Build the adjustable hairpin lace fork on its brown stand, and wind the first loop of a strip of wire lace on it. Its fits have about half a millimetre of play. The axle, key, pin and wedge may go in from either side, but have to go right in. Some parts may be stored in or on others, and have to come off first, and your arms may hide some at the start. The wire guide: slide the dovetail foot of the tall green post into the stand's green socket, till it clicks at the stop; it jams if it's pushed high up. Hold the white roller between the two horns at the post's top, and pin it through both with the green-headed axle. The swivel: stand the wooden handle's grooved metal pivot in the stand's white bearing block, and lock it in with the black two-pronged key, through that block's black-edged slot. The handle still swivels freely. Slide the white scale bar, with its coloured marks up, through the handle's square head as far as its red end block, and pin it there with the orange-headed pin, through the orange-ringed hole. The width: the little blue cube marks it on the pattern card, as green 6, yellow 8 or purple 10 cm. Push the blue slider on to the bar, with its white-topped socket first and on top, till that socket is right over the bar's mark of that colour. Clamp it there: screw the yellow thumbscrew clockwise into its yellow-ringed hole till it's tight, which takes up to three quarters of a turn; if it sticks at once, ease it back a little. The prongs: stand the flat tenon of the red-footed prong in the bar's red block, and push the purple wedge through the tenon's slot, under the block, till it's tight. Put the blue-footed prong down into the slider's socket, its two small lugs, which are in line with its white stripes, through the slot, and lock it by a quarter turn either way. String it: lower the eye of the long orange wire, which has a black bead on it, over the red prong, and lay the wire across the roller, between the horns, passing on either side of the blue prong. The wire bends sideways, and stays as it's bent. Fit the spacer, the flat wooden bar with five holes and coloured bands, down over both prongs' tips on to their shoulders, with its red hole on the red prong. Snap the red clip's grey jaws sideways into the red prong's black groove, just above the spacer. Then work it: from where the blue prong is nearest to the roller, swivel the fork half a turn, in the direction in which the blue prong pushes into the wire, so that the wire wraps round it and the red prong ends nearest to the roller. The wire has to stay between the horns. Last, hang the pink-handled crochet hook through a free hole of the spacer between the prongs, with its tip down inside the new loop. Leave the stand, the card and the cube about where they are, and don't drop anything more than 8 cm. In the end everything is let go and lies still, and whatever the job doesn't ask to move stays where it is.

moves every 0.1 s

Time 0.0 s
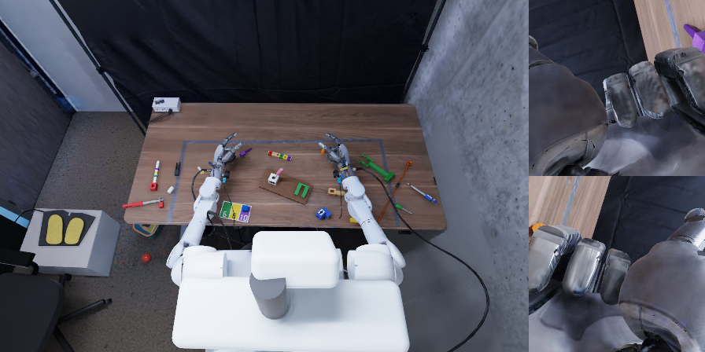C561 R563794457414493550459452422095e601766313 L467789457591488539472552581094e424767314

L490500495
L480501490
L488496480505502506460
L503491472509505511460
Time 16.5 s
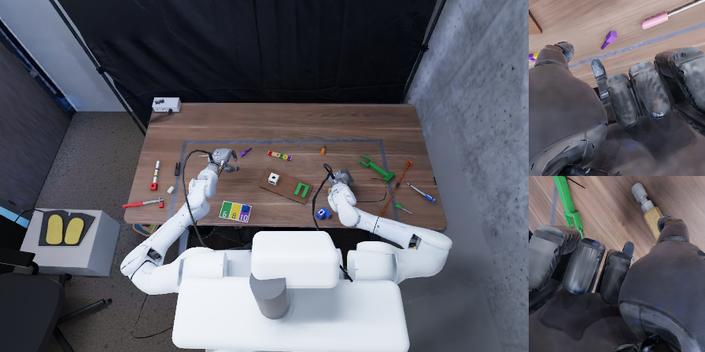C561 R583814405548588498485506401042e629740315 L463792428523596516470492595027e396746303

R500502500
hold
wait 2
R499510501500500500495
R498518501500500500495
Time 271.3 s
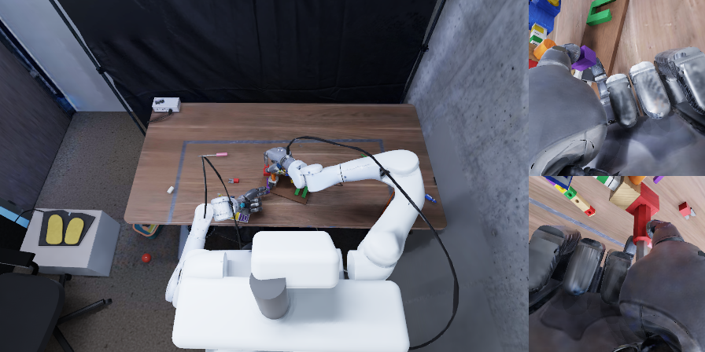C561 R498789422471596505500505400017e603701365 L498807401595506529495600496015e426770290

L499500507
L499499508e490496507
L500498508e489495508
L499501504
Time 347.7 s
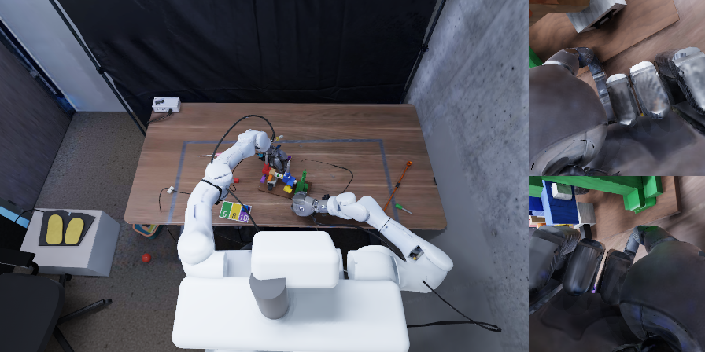C561 R535821393498571570600506496000e627746304 L517824427500574433516566573000e457723368

R499508508 L499502497
R500507509 L499502497
R499504506 L499502497
R500501506 L499502497
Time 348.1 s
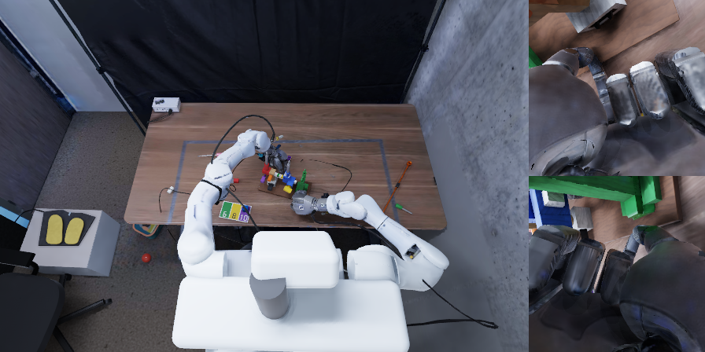C561 R535823395498571570600506496000e626748305 L517824427500574433516566573000e457723368

R500501506 L499502497
R500501508 L499502497
R500501505 L499502497
R500501505 L499502497
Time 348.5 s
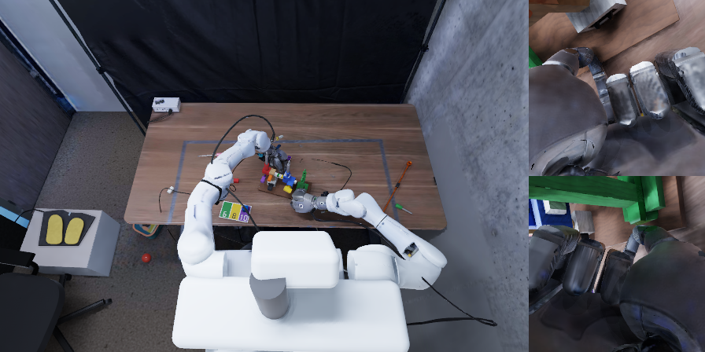C561 R535823398498571570600507496000e625748307 L517824427500574433516566573000e457723368

R501501505 L499502497
R501500503 L499502497
L499502497
L499502497
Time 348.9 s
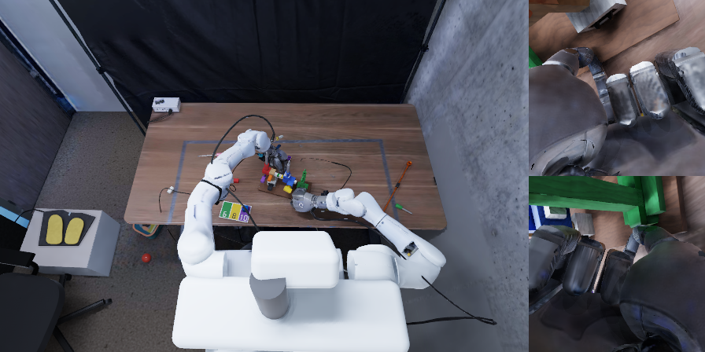C561 R535823399498571570600507496000e624749307 L517824427500574433516566573000e457723368

L499502497
L499502497
L499502497
L499502497
L499502497
R501500502 L499502497
R501500504 L499502497
R502500506 L499502497
R501500506 L499502497
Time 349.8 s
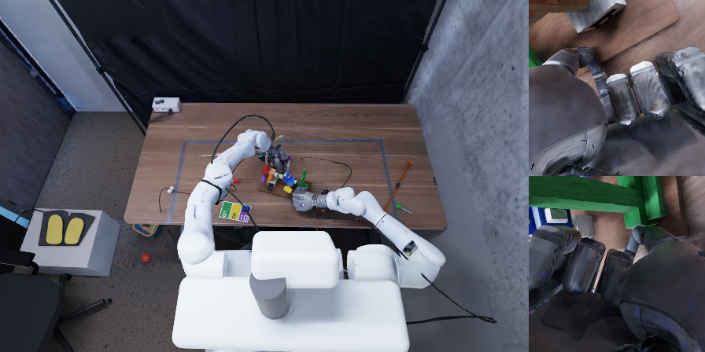C561 R535823400498571570600507496000e624749308 L517824427500574433516566573000e457723368

R502500506 L499502497
R501500506 L499502497
R501501506 L499502497
R501500506 L499502497
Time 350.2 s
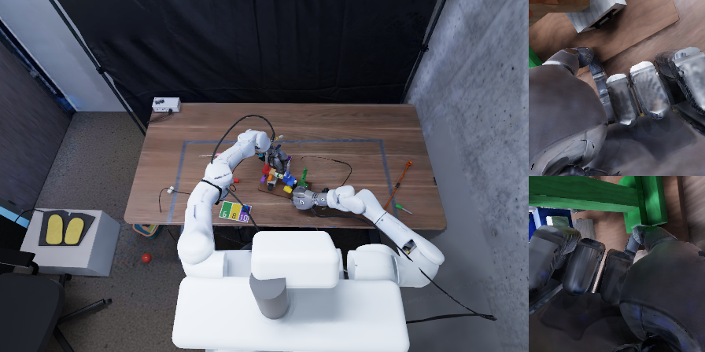C561 R536823401498571570600507497000e624749309 L517824427500574433516566573000e457723368

R502500505 L499502497
R502500504 L499502497
R502500504 L499502497
R502500504 L499502497
R502500504 L499502497
R502500504 L499502497
R502500504 L499502497
R502500504 L499502497
R501500500 L499499498
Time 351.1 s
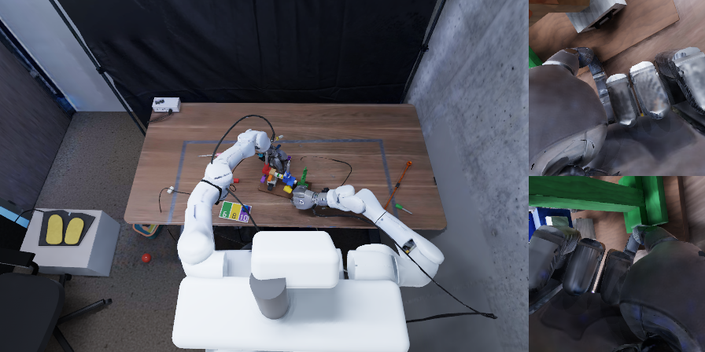C561 R535824402497571570600507497000e624749309 L517824427500574433516566573000e458723368

R499500496 L498495499
R499494487 L497488507
R499488479500500501500 L494480519
R500480484503502506529 L487478527503495502540e496487505
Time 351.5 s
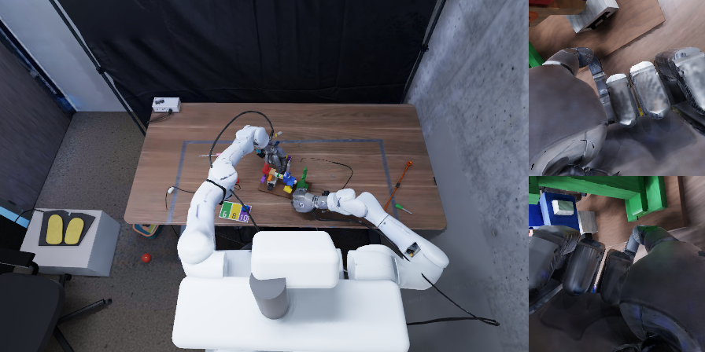C561 R535820397497570571600509496005e626747305 L515820430499573432515567572007e460722368

R501476491505504511529 L482481524505492504540e467478509
R502480493504503510517 L476481521505493504523e461477509
R502480494503504510500 L463481523505493505500
R501476497503505511500 L462483521505492504500
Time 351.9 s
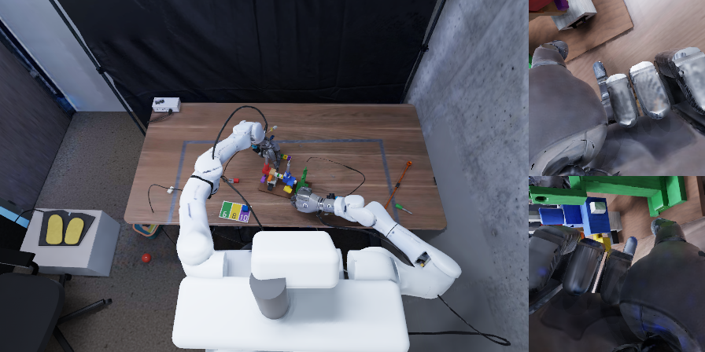C561 R535810395490565576597524492027e630742297 L507815436501577436504564577037e448715370

R502478497503504510500 L464485518505492504500
R502478497502505510500 L462486516505492505500
R502476498502506512500 L461486515505492505500
R502477499502505511500 L462487514505493504500
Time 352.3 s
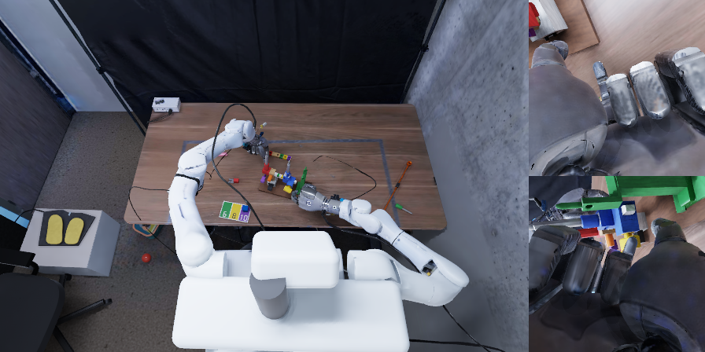C561 R535800395486560579591540486027e632740290 L494812440502580440493560580037e437709370

R502479499500505510500e503493488 L461487513505492504500
R501476500500506511500e503494488 L460488511505492505500
R501477500500506510500 L462489510504492505500
R501477499499506510500 L461489509504492505500
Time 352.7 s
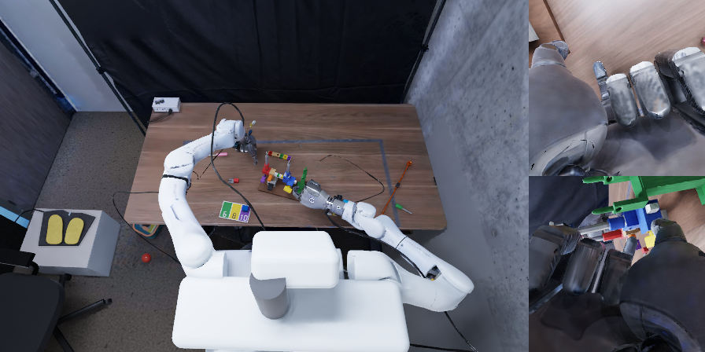C561 R535790395483558580582553479027e633738285 L481809442502583444481555581037e428705368

R501474500499507511500 L460489508505492505500
R502476501499507511500 L462490507505493504500
R501477501498507510500 L461490506505493504500
R501475502497507510500 L460491505505492505500
